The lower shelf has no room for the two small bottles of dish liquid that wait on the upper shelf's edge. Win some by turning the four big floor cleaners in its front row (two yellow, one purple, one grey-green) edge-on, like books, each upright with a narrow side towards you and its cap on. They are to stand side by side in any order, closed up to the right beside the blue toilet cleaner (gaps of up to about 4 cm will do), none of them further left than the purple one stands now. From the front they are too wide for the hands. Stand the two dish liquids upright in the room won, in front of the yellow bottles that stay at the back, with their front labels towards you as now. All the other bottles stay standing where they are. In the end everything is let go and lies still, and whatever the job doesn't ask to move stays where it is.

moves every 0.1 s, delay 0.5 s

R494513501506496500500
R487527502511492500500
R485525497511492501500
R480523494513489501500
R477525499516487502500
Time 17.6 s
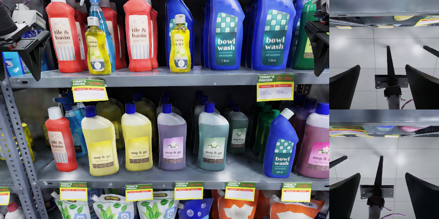C520 R597514354502587550600500497087 L411513360500588547600502496087

R478524497513487502500
R476526497512486503500
R475528500515485503500
R477525499512487503500
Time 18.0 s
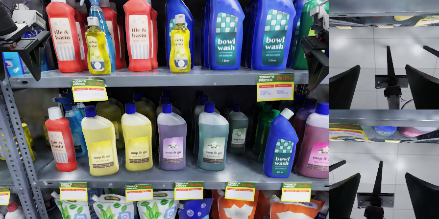C520 R596523355501582557600499500087 L411513360500588547600502496087

R476526497512486503500
R474527500515485504500
R476525498512486504500
R475526499512486505500
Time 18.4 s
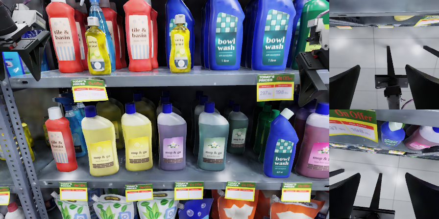C520 R592533356494571570600499509087 L411513360500588547600502496087

R473528503514485505500
R475526499511487504500
R473528500509486505500
R472526506511486505500
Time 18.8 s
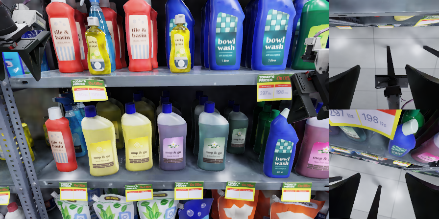C520 R586543356484560579598500520087 L411513360500588547600502496087

R473526505508487506500
R472531505505488506500
R471532509505488507500
R471533508503488507500
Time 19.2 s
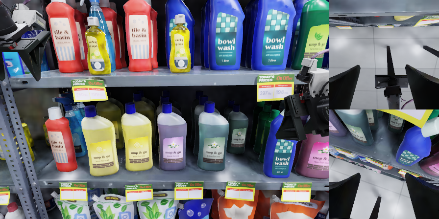C520 R581553357474547584595499530087 L411513360500588547600502496087

R471535508501489507500
R471532511502489506500
R472532511501490506500
R479526504498492505500
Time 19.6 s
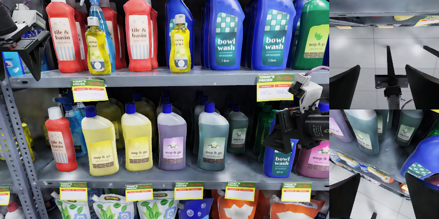C520 R575560362463533587591496540087 L411513360500588547600502496087

R481521503497493504500
R482513507500493504500
R482512509501494503500
R484507511502494503500
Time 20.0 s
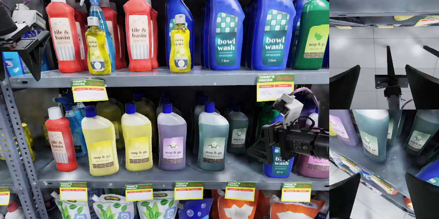C520 R567570368453524585587496549087 L411513360500588547600502496087

R486502511503495503500
R488501510503496503500
R488500509503496502500
R488501508502496502500
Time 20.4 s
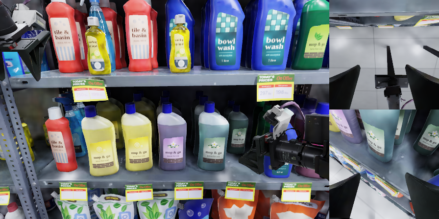C520 R563579370448525582584500554087 L411513360500588547600502496087

R489500509503496502500
R489500509503496502500
R490499506502496502500
R492497504502496502500
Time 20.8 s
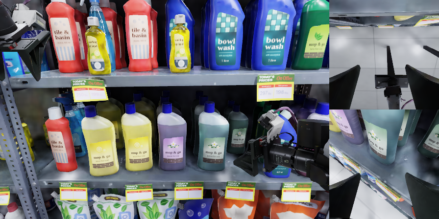C520 R561582372446523581583501556087 L411513360500588547600502496087

R493495503502497502500
R493495504502497502500
R494495504502497501500
R494495504502497501500
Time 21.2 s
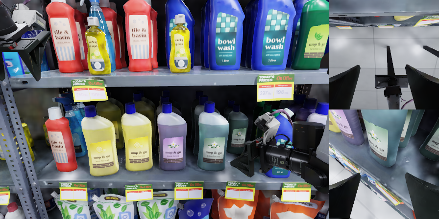C520 R559584374444522580582501557087 L411513360500588547600502496087

R494494503502498501500
R494495503502498501500
R495495503502498501500
R495495503
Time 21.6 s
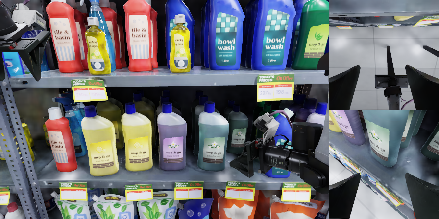C520 R558584374443521580582501558087 L411513360500588547600502496087

R495495503
R495495503
R495495503502498501500
R495495503
R496497502
R497498500
R498499500
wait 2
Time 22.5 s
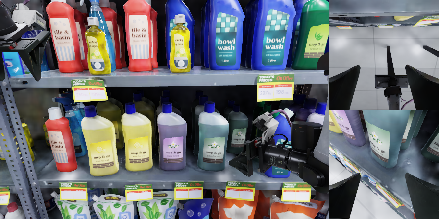C520 R558583375442520579581501559087 L411513360500588547600502496087

hold
R492499514502492501500
R486498527503485502500
R482499535503479503500
R481500533502477503500
R480501527502480502500
R481501520502485502500
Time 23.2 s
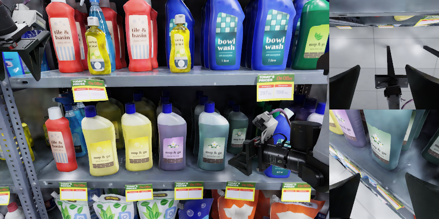C520 R557583375442520579581501559087 L411513360500588547600502496087

R483502515501489501500
R484504510500493500500
R484504507500496500500
R487504506
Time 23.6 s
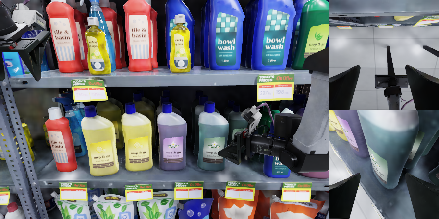C520 R551582387428515568569502573087 L411513360500588547600502496087

R490505506
R493504507
R495505507
R495506507497501499500
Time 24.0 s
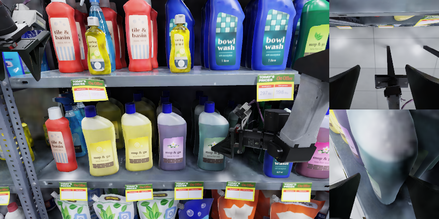C520 R545581395419511558558501581087 L411513360500588547600502496087

R496506508497502499500
R497505507
R500506505
R501507503498502499500
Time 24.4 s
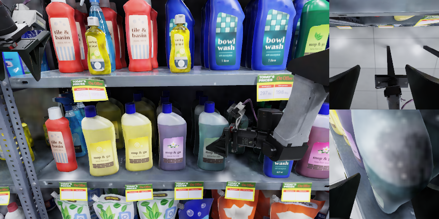C520 R540581396417510555555500583087 L411513360500588547600502496087

R502507503498502499460
R502506503498502499460
R501506501498501500460
R502506502499502499460
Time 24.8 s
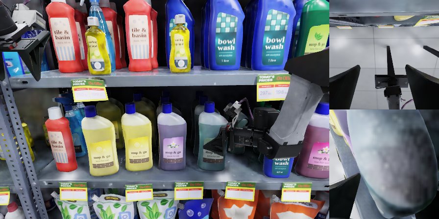C520 R538581397417510554555500584087 L411513360500588547600502496087

R502506502498502499460
R502506502499502499460
R502506502
R502506502
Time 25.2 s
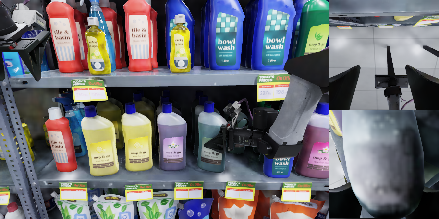C520 R538581398417511555555501583058 L411513360500588547600502496087

R502506502
R502506502
R502506502
R502506502
R502506502
R502506502
R501492504502504500490
R500478506505506500490
R504475505506512501490
R510472505506518501490
R517472504506522501490
R522473505506525502490
R526473506506527502490
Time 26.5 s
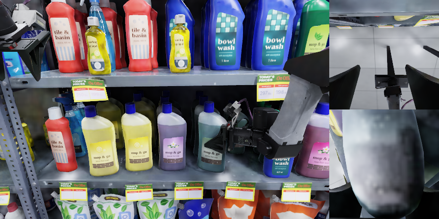C520 R538581398417511555556501583058 L411513360500588547600502496087

R529473507506529502490
R530473507506529502490
R532473507506530503490
R534473508506531503490
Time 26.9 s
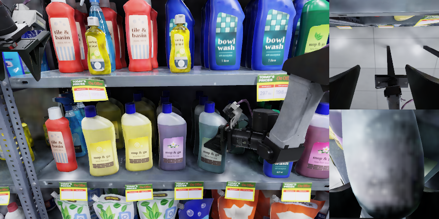C520 R539581397426511567567501574058 L411513360500588547600502496087

R536473507506531503490
R537473507506532503490
R539473507506532503490
R541473507506533503490
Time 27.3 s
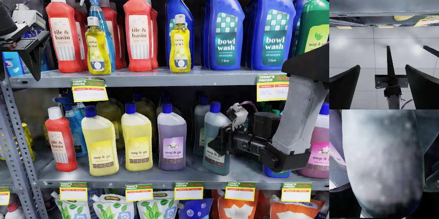C520 R544581397444512582583501556058 L411513360500588547600502496087

R542473506506533503490
R543473505507533502490
R543473503507533502490
R544473503507532502490
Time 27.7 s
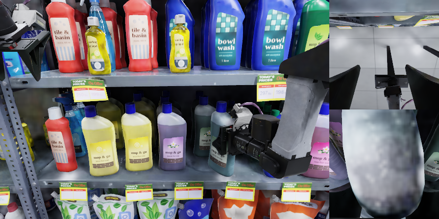C520 R550581397466512593594501534058 L411513360500588547600502496087

R543473503507530502490
R536472503507524502490
R533473503507518502490
R529473503507513501490
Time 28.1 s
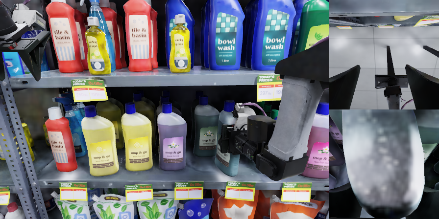C520 R557581398492512599600501508058 L411513360500588547600502496087

R525473503507510501490
R525474503506509501490
R527474503506509501490
R528474503507509500490
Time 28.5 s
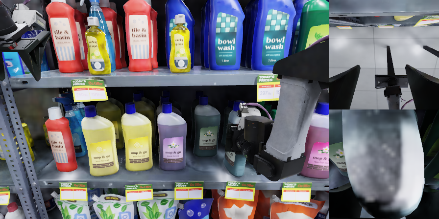C520 R565581398513512598599500487058 L411513360500588547600502496087

R527475502507509500490
R525475501506508500490
R520475501506507500490
R518475501506506500490
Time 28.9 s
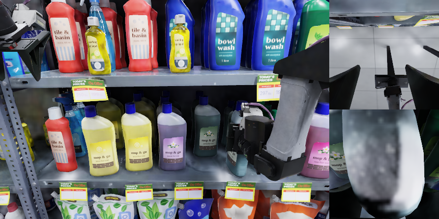C520 R568581398517512598599501483058 L411513360500588547600502496087

R517475501506506500490
R516475501506506500490
R516475501507506500490
R516475501507506500490
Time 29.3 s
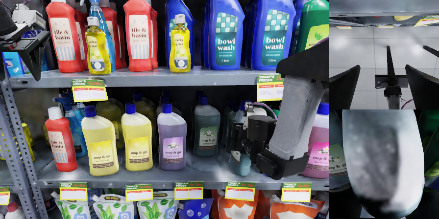C520 R571581398520512597598501480058 L411513360500588547600502496087

R516475501506506500490
R516475501506506500490
R524475501507506500490
R531475501507506499490
R530475500506506499490
R524475500506505499490
R507488500502502498490
R495501499499500497490
R495501500
R498500500499501498519
R500500500499501499519
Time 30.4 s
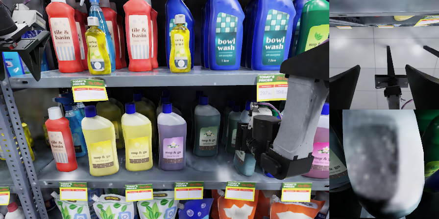C520 R576581398522512597597501478058 L411513360500588547600502496087

R501500500500501500516
R501498500
R501498500
R500496500
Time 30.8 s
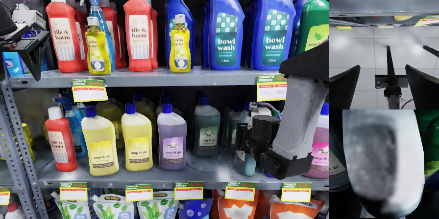C520 R576581398523512597597499477058 L411513360500588547600502496087

R500496501
R497496495
R495496490
R493496481
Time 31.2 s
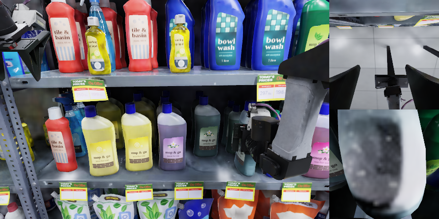C520 R576582398524513596597498476076 L411513360500588547600502496087

R495498472
R495496464499501501500
R495492460499501501500
R496486466501501502500
R490484468501497503511
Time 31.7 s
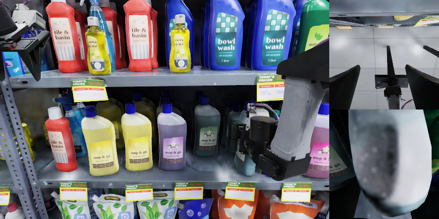C520 R574582397523513597597498477076 L411513360500588547600502496087

R485486467500492504511
R486488474500491504507
R482491476499487503500
R475493475498481503500
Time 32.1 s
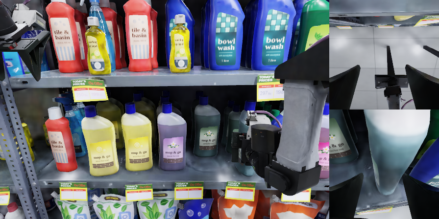C520 R571585385521517596598495479076 L411513360500588547600502496087

R470493480498476502500
R469493488499474502500
R470495495500472501500
R472495498500471501500
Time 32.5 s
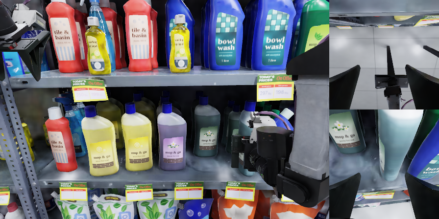C520 R566583376514519597599496486086 L411513360500588547600502496087

R473494499501471500500
R471493500503470501500
R468492503504470501500
R469494504503470501500
